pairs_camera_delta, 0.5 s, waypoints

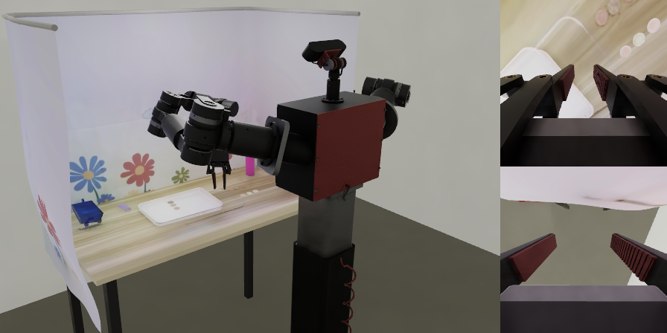R 260 -74 2269, -1 94 34, -63 -27 72, 86. L -128 79 2074, 3 89 46, 100 1 -7, 33. Camera 848, 0 -94 -34

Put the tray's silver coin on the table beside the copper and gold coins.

R: position x=+0 y=+0 z=+0 rotation rx=+0.0 ry=+0.1 rz=-0.1 | L: position x=-166 y=+14 z=-38 rotation rx=-6.3 ry=-17.8 rz=-6.4 grip=-1
